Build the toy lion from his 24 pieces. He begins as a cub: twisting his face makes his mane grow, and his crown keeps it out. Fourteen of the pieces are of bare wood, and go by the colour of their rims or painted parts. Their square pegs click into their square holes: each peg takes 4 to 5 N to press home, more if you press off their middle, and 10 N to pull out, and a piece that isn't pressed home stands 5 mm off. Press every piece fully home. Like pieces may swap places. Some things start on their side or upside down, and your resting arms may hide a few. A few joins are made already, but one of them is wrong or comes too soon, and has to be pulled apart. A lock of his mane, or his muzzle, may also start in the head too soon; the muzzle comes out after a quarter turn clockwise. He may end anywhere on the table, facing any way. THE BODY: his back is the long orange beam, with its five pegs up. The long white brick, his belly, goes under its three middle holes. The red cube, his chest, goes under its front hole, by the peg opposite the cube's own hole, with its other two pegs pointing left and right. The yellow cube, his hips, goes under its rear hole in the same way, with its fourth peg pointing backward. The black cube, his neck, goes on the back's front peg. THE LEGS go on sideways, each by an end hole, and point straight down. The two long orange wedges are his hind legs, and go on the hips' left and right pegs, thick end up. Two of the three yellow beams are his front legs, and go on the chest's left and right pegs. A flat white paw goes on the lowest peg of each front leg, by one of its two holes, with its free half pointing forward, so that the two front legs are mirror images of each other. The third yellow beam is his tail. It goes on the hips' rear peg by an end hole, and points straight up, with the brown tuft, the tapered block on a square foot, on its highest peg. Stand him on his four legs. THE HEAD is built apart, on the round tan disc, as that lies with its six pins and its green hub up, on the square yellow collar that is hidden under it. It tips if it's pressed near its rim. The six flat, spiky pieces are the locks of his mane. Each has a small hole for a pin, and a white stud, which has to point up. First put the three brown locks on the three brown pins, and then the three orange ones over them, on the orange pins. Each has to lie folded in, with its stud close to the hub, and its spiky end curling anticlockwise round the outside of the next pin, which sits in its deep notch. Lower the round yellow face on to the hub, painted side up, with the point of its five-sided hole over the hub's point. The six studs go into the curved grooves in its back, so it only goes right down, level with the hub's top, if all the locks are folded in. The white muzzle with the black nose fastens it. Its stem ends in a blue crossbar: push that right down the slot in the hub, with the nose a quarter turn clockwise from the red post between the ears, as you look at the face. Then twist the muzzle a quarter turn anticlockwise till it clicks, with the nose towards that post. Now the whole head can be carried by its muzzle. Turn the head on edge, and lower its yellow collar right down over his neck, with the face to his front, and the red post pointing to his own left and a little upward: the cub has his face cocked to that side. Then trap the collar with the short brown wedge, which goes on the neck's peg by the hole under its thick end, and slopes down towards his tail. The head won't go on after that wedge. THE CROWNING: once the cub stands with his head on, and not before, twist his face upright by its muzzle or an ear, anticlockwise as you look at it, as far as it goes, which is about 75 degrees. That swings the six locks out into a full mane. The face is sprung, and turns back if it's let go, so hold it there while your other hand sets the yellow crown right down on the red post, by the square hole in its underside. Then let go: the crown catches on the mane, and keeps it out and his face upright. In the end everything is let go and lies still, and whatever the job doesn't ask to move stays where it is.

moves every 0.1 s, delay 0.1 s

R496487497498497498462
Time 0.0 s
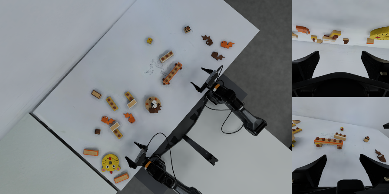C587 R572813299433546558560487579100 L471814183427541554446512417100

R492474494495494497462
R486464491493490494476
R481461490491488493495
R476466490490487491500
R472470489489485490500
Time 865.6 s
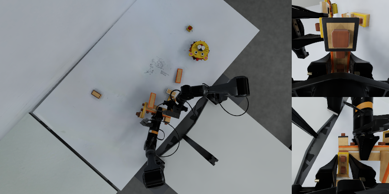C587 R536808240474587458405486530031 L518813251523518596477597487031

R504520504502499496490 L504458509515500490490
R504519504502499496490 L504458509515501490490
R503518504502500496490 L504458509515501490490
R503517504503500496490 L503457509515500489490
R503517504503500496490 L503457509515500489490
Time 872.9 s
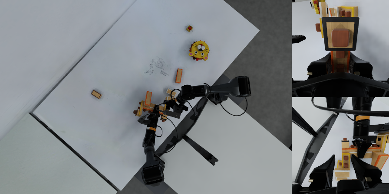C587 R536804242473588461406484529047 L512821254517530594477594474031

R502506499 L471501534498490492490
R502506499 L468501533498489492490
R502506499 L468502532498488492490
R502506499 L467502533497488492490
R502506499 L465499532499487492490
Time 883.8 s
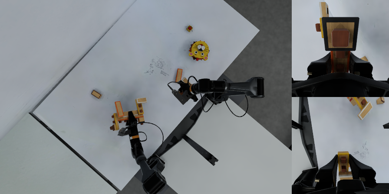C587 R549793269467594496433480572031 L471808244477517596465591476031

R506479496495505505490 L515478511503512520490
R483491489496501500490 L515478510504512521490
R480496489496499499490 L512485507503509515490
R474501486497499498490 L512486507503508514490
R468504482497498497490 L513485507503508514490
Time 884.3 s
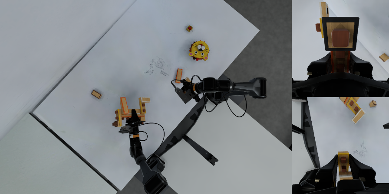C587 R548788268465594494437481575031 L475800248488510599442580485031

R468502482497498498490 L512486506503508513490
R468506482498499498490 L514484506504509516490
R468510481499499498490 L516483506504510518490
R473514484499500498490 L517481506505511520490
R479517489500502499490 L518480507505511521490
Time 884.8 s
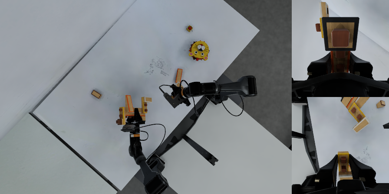C587 R537793261472596491434487574031 L478794250497506600425566494031

R487509494 L519481506505511521490
R493503497 L519481505506511521490
R497500498 L518482504506511521490
R499499498 L519483503506511521490
R499499498 L519483503506510521490
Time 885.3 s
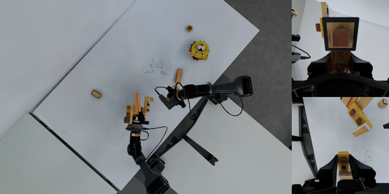C587 R533797259472596492435487575031 L484786253511501599409541510031

R499499498 L519484502506510521490
R499499498 L518485502506510521490
R499499498 L518485501506510521490
R499499498 L518486500506509521490
R499499498 L518487500507509520490
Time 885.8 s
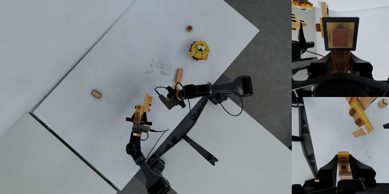C587 R533797259472596492435487575031 L491779254526501597404507526031

L518488499507509520490
L517488499507509520490
L517488499507509520490
L517489498507509520490
L518494500507509520490
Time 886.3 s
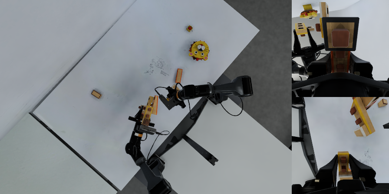C587 R533797259472596492436488576031 L496774254535502594408480535031

L523498500507511522490
L530507501507514524490
L537516502506516525490
R497499498500497502490 L543521503506518525490
R493495497500496504490 L549525503506520526490
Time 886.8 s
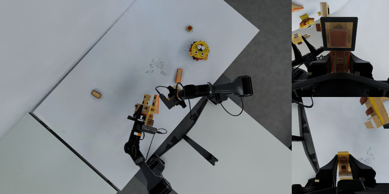C587 R536798260477597493438491578031 L495772256535505594416457533031

R488492496500496507490 L555527501507522528490
R484489495500495509490 L562530499507525530490
R480486494500493511490 L568534497507528531490
R476483493500492513490 L567531493504528525490
R471480491500491516490 L566529490502527520490
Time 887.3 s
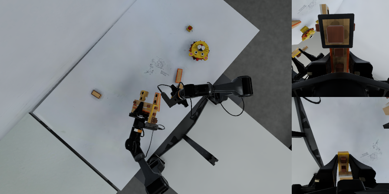C587 R542802262487599494441497581031 L496775260533506594429437530031

R467478490500490518490 L566528488500527516490
R466478490500490519490 L566528487499527515490
R465477490500490519490 L566528487498527514490
R465477490500490519490 L566528487498526513490
R465477490500490520490 L566528487498526513490
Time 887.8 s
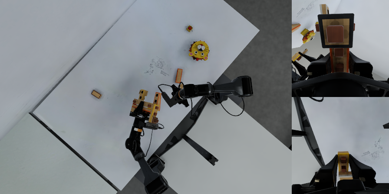C587 R543802262489599495442498581031 L496775260533506594432433528031

R465477490500490520490 L566528487498527513490
R465477490500489520490 L566528486497527513490
R464477490500489520490 L566527486497526512490
R464476490500489520490 L566527486497526512490
R464476490500489520490 L566527486497526512490
R464476490500489520490 L566527486497526512490
R500500500500500500490 L500500500500500500490
hold
R497498499 L507503499499503501490
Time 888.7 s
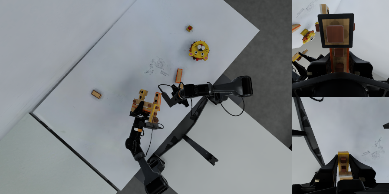C587 R543803262490599495442498581031 L496775260533506594432432528031

R496497499 L508505499499503501490
R496498499 L509506499499503501490
R496498499 L509506499499503501490
R502499502 L509506499499503501490
R508500505 L509506499499503501490
R513501508 L509506499499503501490
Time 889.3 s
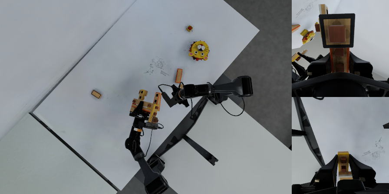C587 R543803262490599495441498581031 L495775260533506594433431528031

R516500510 L508505499499503500490
R522501518 L507504499
R528502524 L504503500
R522502518 L504502500
R520501517 L503502500
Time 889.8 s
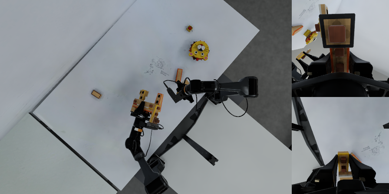C587 R551804270487599495442496581031 L497775260535508593436429530031

R521502516 L503502500
R522502517 L503502500
R518501510 L503502500
R516501508 L503502500
R514501507499500500490 L503502500
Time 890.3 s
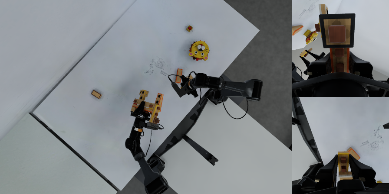C587 R555804276486599495441496581031 L497775260535508593436429530031

R514501507 L503502500
R513501505499500500490 L502502500
R511501504
R511501504499500500490
R511501504
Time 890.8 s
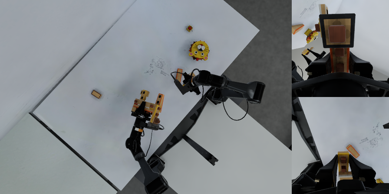C587 R558805280485599496442494581031 L498776260536508593436430531031

R511501503499500501490
R508500500
R506500498
R504500497
R504500497
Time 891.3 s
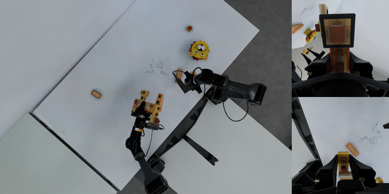C587 R560805281484599497441493581031 L498776260536507593435431531031

R504500497
R504500497
R504500497
R504500497
R503500498
R503500498
R502500499
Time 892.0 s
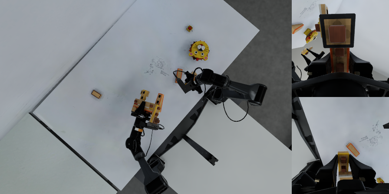C587 R561805281483599496442493581031 L498776260536507593435431531031

R502501499
R502501499
R502501499
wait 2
R502500500
R504501500500500498490
R505502501501500497490
R504501501
R502501501
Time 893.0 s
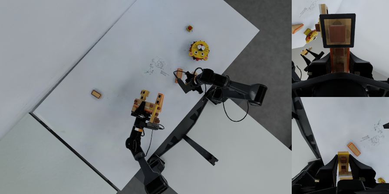C587 R562805280485599495442495581031 L498776260536507593435431531031

R501501501
R501501502
R501501502
R501500502
R501501502
R501501502
R501501502
R501501502
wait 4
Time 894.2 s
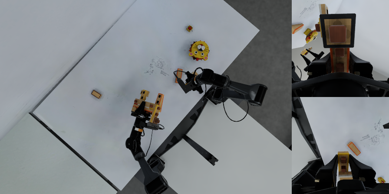C587 R562805281486599496442495581031 L498776260536507593435431531031

hold
hold
L513508500500504506490
L526517501501508512490
L524516500501507512490
L523517500502507514490
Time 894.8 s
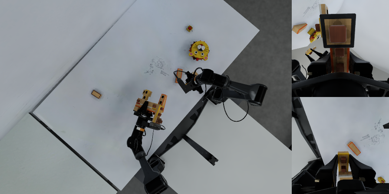C587 R562805281486599496442495581031 L503779260541509591441427534031

L523517501503507516490
L526520501503508520490
L527523499503508521490
L527523498504508521490
L527523497504509521490
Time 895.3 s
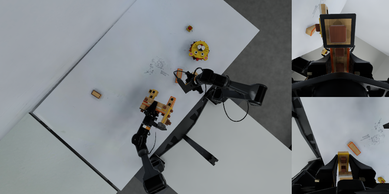C587 R562805281486599496442495581031 L516785260549516585463415537031

L527523496505509521490
L527523495505510521490
L527523493505510521490
L526522492506511520490
L526522491506511520490
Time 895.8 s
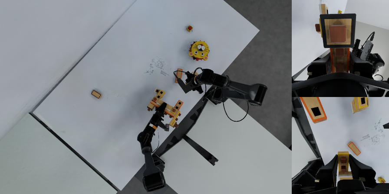C587 R562805281486599496442495581031 L530794257557524579493406534031

L525521490506511519490
L517516493504507514490
L513514493504506512490
L512512494504506511490
L512512493504507511490
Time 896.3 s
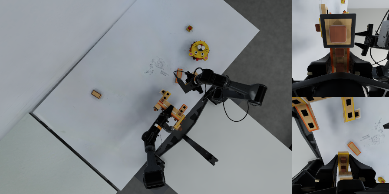C587 R562805281486599496442495581031 L540800253561531573516405527031

L510511494503506509490
L508510495502504508490
L507509495502504507490
L506508495502504507490
L505508495502504507490
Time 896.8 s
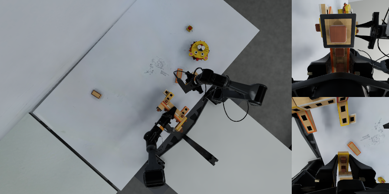C587 R562805281486599496442495581031 L544803251563534570526406522031

L506508495502504507490
L505508495501503506490
L503506497501502504490
L501505498500501503490
L500504499
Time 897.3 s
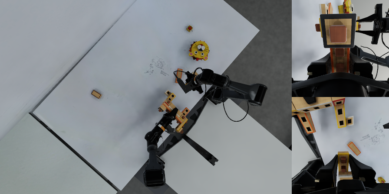C587 R562805281486599496442495581031 L546805249564536568532407519031

L500503499
L500503499
L500503499
L500503499
L499503499
L499503499
L499503499
L499503499
L499503499
L499503499
L499502499
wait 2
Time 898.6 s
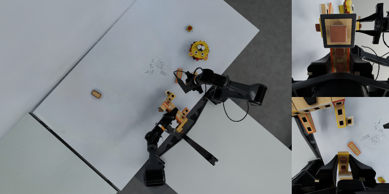C587 R562805281486599496442495581031 L547806249564536568533407519031

hold
L498499501
L495496505501498500490
L493494507501497500490
L494493506
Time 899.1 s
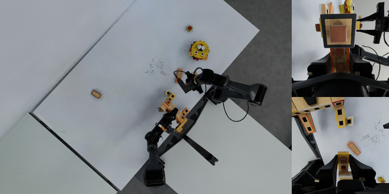C587 R562805281486599496442495581031 L546806249564537567534408519031

L495493506
L496493505
L497493505
L497492505
L497493505
L497493504
L497493504
L497493504
L497493504
L497493504
L497493504
L498494504
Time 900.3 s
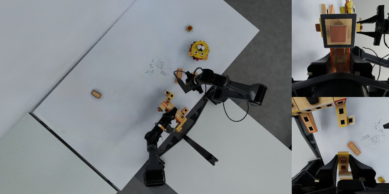C587 R562805281486599496442495581031 L545806250563537568534408520031

L499496503
L499498501
hold
hold
R487493495500497502490
R474487491501494505490
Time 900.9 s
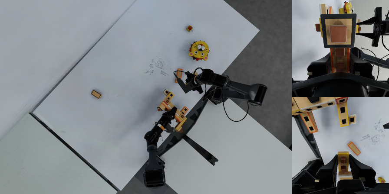C587 R562805281486599496441495581031 L545805251562537569533408519031

R473486491501494505490
R470485489501494506490
R467484485501494507490
R465483484501493508490
R465483481501493508490
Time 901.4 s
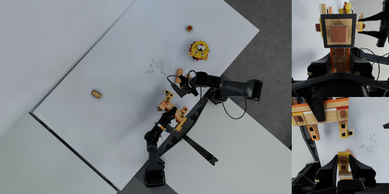C587 R552801275482598495433492574031 L545805251562537569533408519031

R465483478501493508490
R466483476500493508490
R470486477500494507490
R475489480499496507490
R479492483499497506490
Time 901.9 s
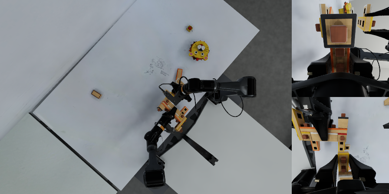C587 R540796266475597492426486566031 L545805251562537569533408519031

R482493486499498505490
R486493490499499504490
R489496492499500504490
R490499494498501503490
R491501494498501503490
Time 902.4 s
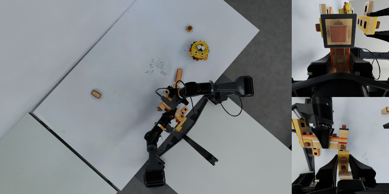C587 R535795261473596490424485564031 L545805251562537569533408519031

R492502493498502503490
R492502492498502502490
R493504493498501502490
R495503495
R497501497
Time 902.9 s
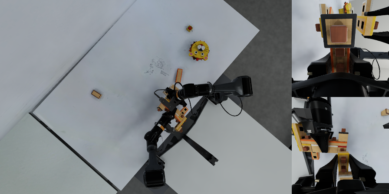C587 R533796259472595490425485565031 L545805251562537569533408519031

R498500498
R498500498
R498499498
R498499498
R498499499
R498499499
R498499499
R498499499
R498499499
R498499499
hold
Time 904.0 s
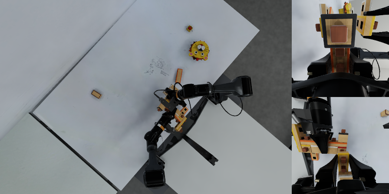C587 R533797258471595489425484565031 L545805251562537569533408519031

hold
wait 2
R500501498499502501490
R500501496498504502490
R499502496498506503490
R499500497498506503490
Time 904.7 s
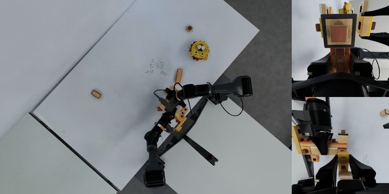C587 R532798257470595489427485567031 L545805251562536569533408519031

R498500498499504502490
R499500500
R499500501
R500501501
hold
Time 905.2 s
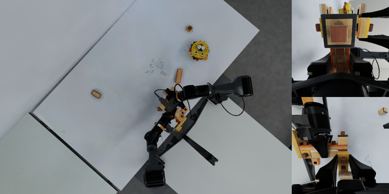C587 R531799256468594488431486571031 L545805251562536569533408519031

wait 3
R500500500501499499490
R499502500
R499503500
R499504501
R499504500501500498490
R499505500
R499506500501500497490
R499505501
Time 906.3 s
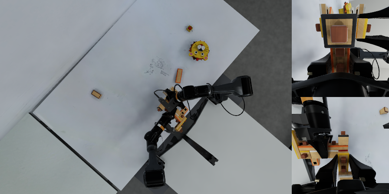C587 R531800256469594488431486571031 L545805251562536569533408519031

R499505501
R499504501
R499503500
R499503501
R499503501
R499503501
R499503501
R499503500
R500503500
R500502500 L501498501
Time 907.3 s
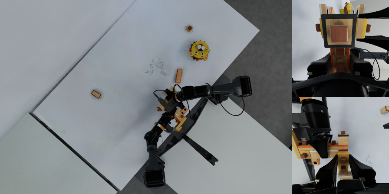C587 R531800256470595489430486570031 L544805251562537569533408520031

R500502500 L501498501
R500502500 L501498500
R500502500 L501498500
R500502500 L501498500
L502498500
L502498500
L502498500
R501499500500500500490 L502498500
R502496501499500501490 L502498500
R502495501 L502498500
R502493501499500502490 L502498500
R502492500 L502498500
R502492500500500503490 L502498500
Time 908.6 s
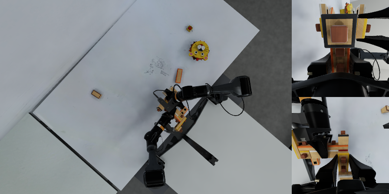C587 R531800256470595489430486570031 L544805251562537570533408520031

R502493500
R502494501
R501494500
R501494500
R501494500 L498503500
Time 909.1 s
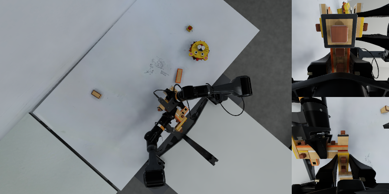C587 R531800256470595489430486570031 L545804251563535570533407517031

R501494500 L498504500
R501494500 L498504500
R501494500 L498504500
R501494500 L498503500
R500495500 L498504500
R500496500 L498504500
R499498500 L498504500
R499498500 L498504500
